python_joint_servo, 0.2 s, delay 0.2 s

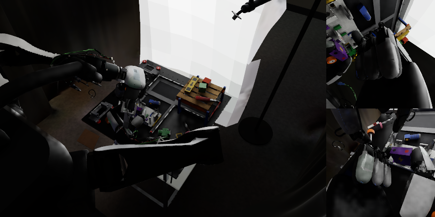R joints -47 -80 35 46 40 128, 353 16 86, 86 -14 -49, -2 -97 23, 41, tips 36 103 71, 37 38 77, 23 74 6, 39 72 -7, 54 70 -19. L joints 13 -58 42 46 25 31, 387 73 100, -31 -21 -93, 74 -66 -10, 59, tips 34 -116 76, 35 -32 80, 19 -74 13, 34 -73 -1, 49 -73 -14. Camera -164 -429 899, 55 34 -77, 53 -85 0
right.servo_j([-0.827, -1.398, 0.617, 0.799, 0.698, 2.233])
right.gripper.move(0.041)
right.move_thumb(0.036, 0.103, 0.071)
right.move_index(0.037, 0.038, 0.077)
right.move_middle(0.023, 0.074, 0.006)
right.move_ring(0.039, 0.072, -0.007)
right.move_little(0.054, 0.070, -0.019)
left.servo_j([0.226, -1.008, 0.737, 0.803, 0.433, 0.540])
left.gripper.move(0.059)
left.move_thumb(0.034, -0.116, 0.076)
left.move_index(0.035, -0.032, 0.080)
left.move_middle(0.019, -0.074, 0.013)
left.move_ring(0.034, -0.073, -0.001)
left.move_little(0.049, -0.073, -0.014)

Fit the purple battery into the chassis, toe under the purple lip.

right.servo_j([-0.822, -1.395, 0.618, 0.812, 0.690, 2.228])
right.gripper.move(0.000)
left.servo_j([0.231, -1.030, 0.884, 0.079, 0.304, 1.258])
left.gripper.move(0.084)
left.move_thumb(0.032, -0.124, 0.077)
left.move_index(0.034, -0.024, 0.081)
